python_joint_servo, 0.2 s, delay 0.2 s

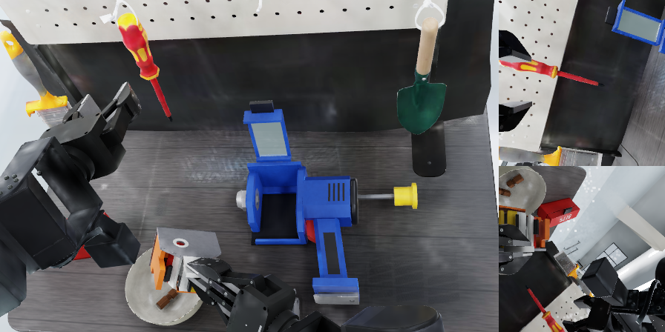R joints -46 -36 106 -81 -1 -20 -35, 398 26 174, 54 84 -7, 60 -32 73, 7. L joints -46 45 -77 -109 -100 12 -62, 560 134 315, 93 2 -36, -12 96 -26, 50. Camera 154 -200 856, 49 23 -84, 12 -97 -19
right.servo_j([-0.804, -0.631, 1.849, -1.420, -0.021, -0.343, -0.603])
right.gripper.move(0.007)
left.servo_j([-0.801, 0.779, -1.347, -1.904, -1.747, 0.204, -1.086])
left.gripper.move(0.050)

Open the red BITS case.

right.servo_j([-0.718, -0.624, 1.786, -1.317, -0.248, -0.578, -0.509])
right.gripper.move(0.000)
left.servo_j([-0.603, 0.812, -1.263, -1.954, -1.719, 0.487, -1.042])
